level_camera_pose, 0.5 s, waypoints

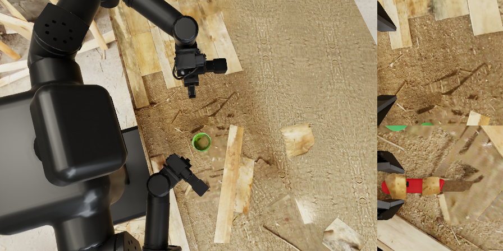R -34 1035 23, -1 100 0, -69 0 -72, 45. L 6 915 357, 0 100 0, 11 0 -99, 100. Camera 1064, 0 98 20, 100 0 0
R491759256499600500431500428045 L502729339500600500511500401100

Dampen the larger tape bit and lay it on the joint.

R499739263499600500431500428043 L501729339501600501511500401100
